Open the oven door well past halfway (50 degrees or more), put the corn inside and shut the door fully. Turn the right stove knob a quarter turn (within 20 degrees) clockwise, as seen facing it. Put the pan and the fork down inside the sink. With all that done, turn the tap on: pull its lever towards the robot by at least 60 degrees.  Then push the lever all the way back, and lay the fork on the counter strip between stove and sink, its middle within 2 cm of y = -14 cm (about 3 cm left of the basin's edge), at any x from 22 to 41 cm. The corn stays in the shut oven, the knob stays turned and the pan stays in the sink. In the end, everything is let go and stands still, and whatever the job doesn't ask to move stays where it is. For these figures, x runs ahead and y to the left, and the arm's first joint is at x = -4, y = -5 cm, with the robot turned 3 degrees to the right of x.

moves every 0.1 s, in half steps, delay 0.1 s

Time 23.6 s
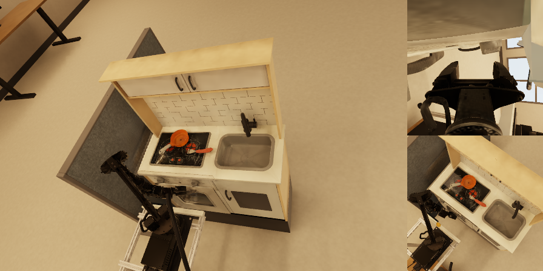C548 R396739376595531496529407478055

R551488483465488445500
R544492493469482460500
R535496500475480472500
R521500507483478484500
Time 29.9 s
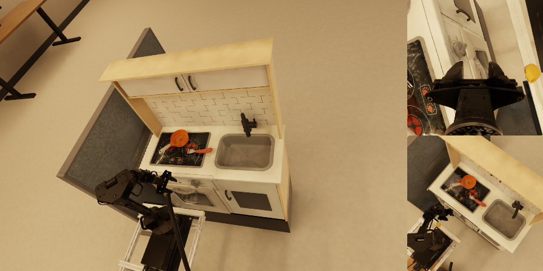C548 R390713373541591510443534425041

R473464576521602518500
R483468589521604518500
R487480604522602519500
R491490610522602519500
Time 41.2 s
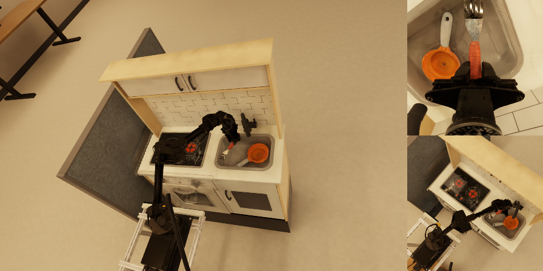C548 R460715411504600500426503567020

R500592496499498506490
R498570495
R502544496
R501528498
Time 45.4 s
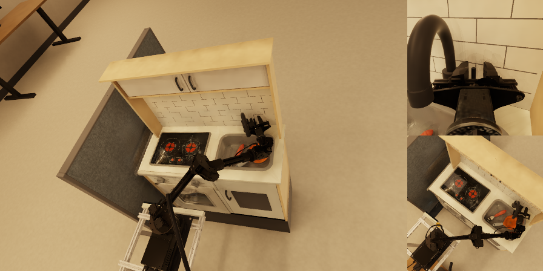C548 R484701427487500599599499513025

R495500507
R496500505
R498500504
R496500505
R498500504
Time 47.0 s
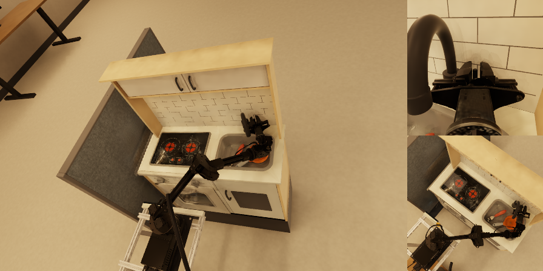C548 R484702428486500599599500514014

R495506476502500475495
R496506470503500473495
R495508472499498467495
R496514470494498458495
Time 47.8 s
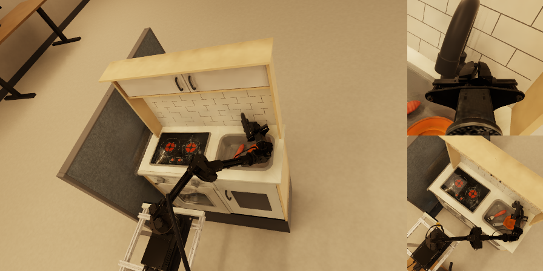C548 R483705421488509599589456515009

R497514488496486424500
R495516491496482415500
R493516495500478406500
R493514497501476400500
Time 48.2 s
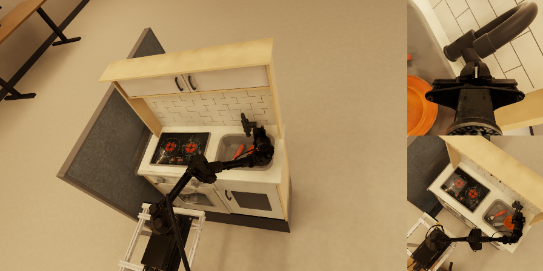C548 R484708418489518598546414521007

R492510499499484443500
R494506499498494486500
R494506499
R492506499
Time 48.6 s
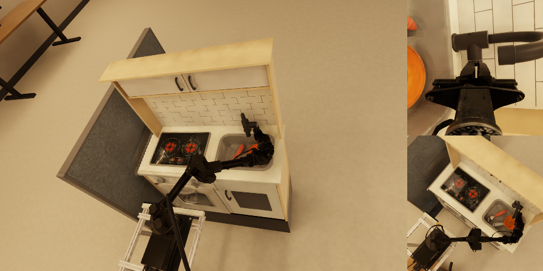C548 R484709418489521597513403522007

R492508499
R492506499
R494506499
R496506498
R495504498
R496502500
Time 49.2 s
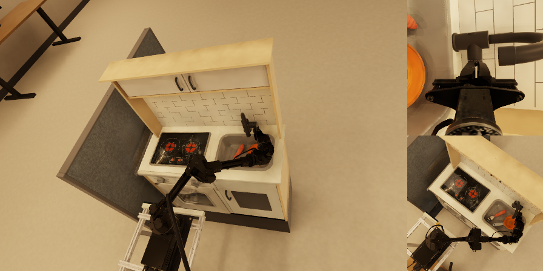C548 R484709418489521597511403522007

R498504499
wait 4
R497486507500506539500
R494468515503514578500
R496468514504516591500
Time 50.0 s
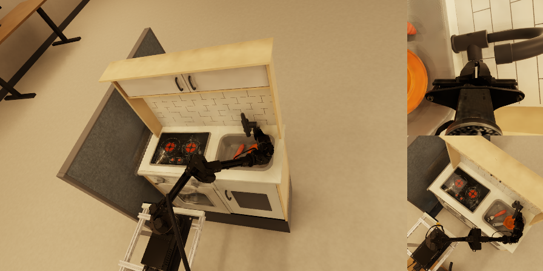C548 R484709418489522597528407524008

R500472511504516591500
R501468513507512584500
R502468514509510574500
R506468516512508562500
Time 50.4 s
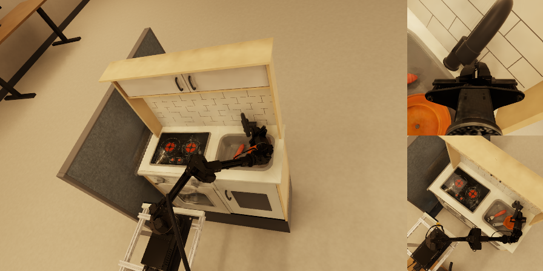C548 R483707419487515598580443519008

R505468518515506555500
R507468523516504548500
R509466530514502543500
R512470536510504537500
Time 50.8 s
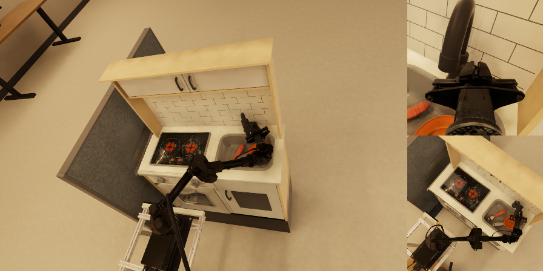C548 R483705420486505599596477515008

R514474539503504532500
R512482538502504531500
R510494537500504530500
R508498527501504522500
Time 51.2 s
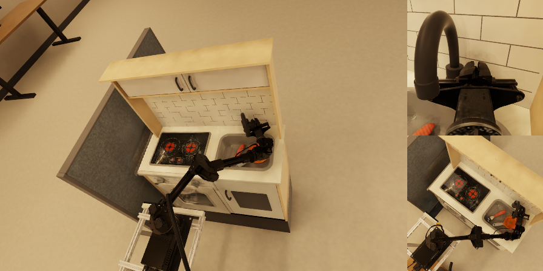C548 R483702426484502599599498516008

R506498520502502516500
R507496514501504512517
R508494512502506510517
R504490511504504506510
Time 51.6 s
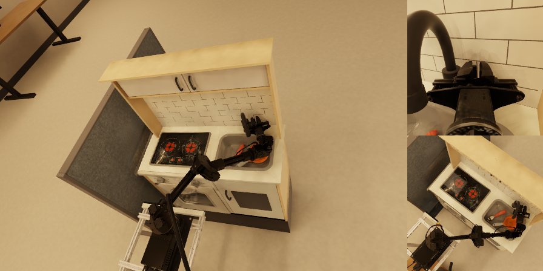C548 R483703429484503599599506516018

R507486503505504504500
R510488502505504504500
R510486502505504504500
R506488501
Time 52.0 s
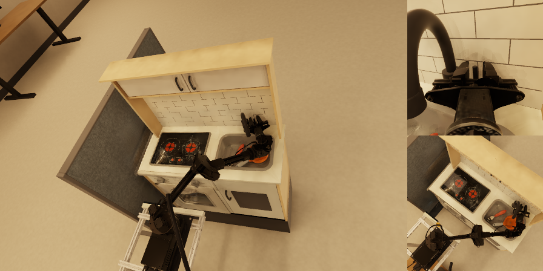C548 R483703430485502599599508515023

R504492500
R504494500
R503496499
R503496499
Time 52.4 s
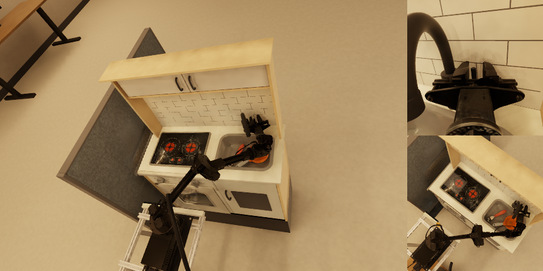C548 R484703430485501599599509514023

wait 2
R503494479502500490500
R508492458504498480500
R509498434504500476500
R510498419505502474500
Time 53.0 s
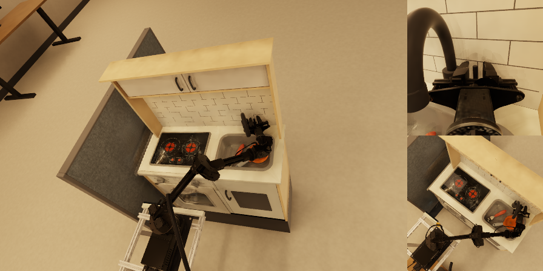C548 R483703427485500599599502515023

R501514424493496477500
R491526435480492480500
R465540456466482474517
R443552471453474468517
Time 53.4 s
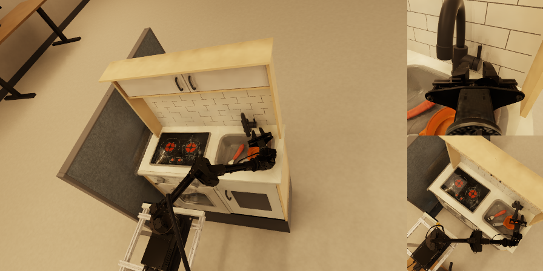C548 R483708414482512598597488519027

R440546473452468466509
R437536474454464465500
R435524480459460460500
R431512487461454459500
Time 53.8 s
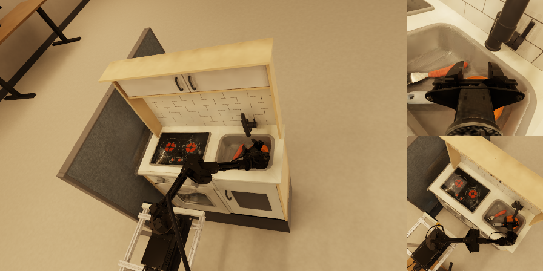C548 R471719407469550581586477546039

R443500497469458462500
R451490502478462466500
R471492502491476481500
R488494503499490493500
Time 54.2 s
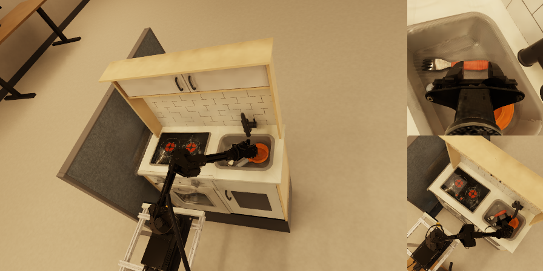C548 R462720406466572560565472571039

R496500498
R497500497
R498502495
R498502495
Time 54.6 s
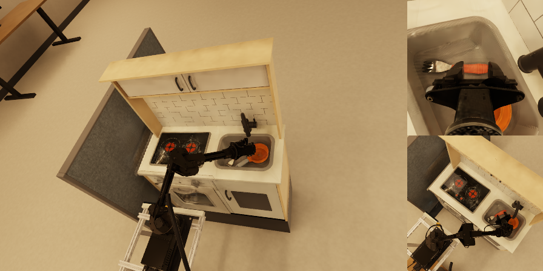C548 R461719406466573559563471572039

hold
hold
hold
hold
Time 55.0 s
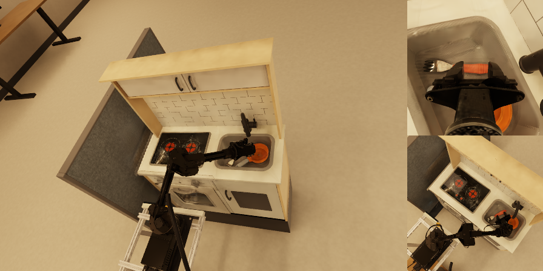C548 R460719406466573559562471573039

hold
R485496500497480483500
R471492500495460467500
R467486505492440455500
R463486510487424446500
R471492516484416452500
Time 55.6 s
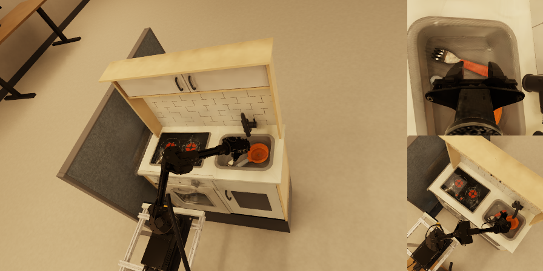C548 R457719404471585543526464590039

R479498523482414457500
R493502530479414458500
R505502533478414460500
R513510530479422469500
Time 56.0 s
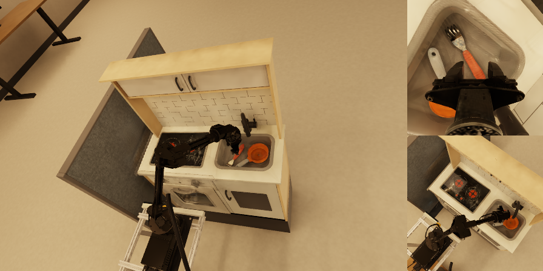C548 R456718406487598516458480589039

R517518525477430477500
R514544517487456485500
R505570513494482493500
R497572503496494500500
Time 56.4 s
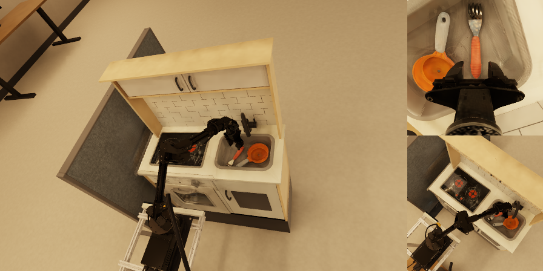C548 R460722410501600501424500565039

R491564496496498505500
R492546499
R493534501
R495518502501500503461
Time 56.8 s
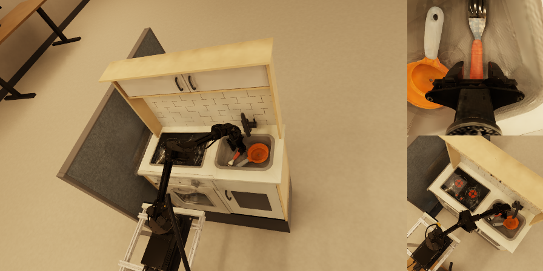C548 R460732411501600500423501564039

R495510502501500503461
R497504501499500502475
R497504501499502502481
R496506500499502502481
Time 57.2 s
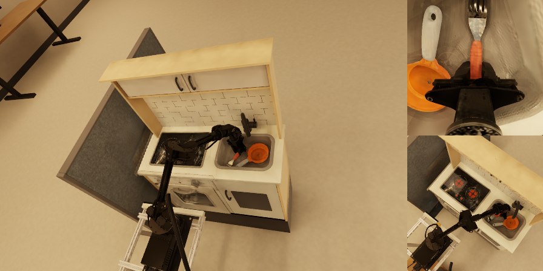C548 R460733411501600500423501563020

R496506500499502502481
R497504501
R497502501
R497504501
R498504499
hold
R501470503
R505434504501500498490
R501402503502496496490
R503374508505492493490
R488390512505480493490
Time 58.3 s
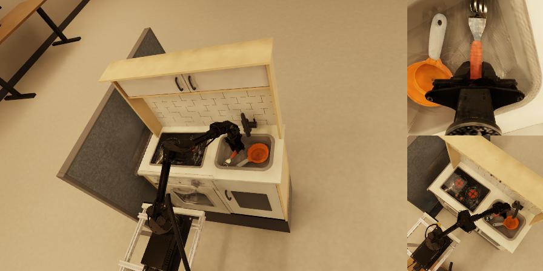C548 R459725410499600497422500563020

R472418514503470493490
R435454519503464497490
R405474528504458500490
R399486525502458501490
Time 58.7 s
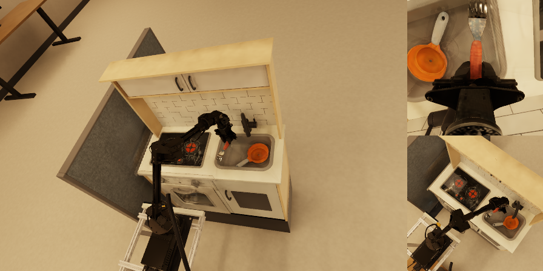C548 R451712413500600499411501546020

R404490525503460499490
R436514516502474501490
R467534505502488501490
R489534500
